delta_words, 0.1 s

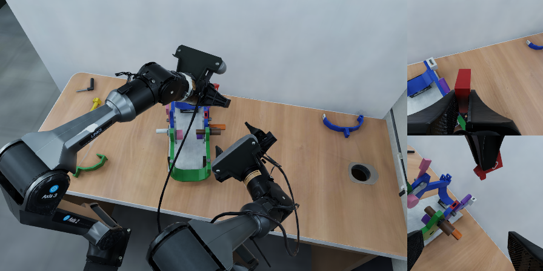R 79 629 428, -28 26 93, 75 -55 38, 90. L 20 569 521, 44 72 54, 84 -11 -54, 12. Camera 807, 1 82 57, 100 -1 0

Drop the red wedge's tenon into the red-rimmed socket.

R right 1 down 8 near 7 tipnear 4 cw 2 tipleft 7 open 1 L left 2 down 34 near 2 tipnear 4 ccw 7 tipleft 4 close 12
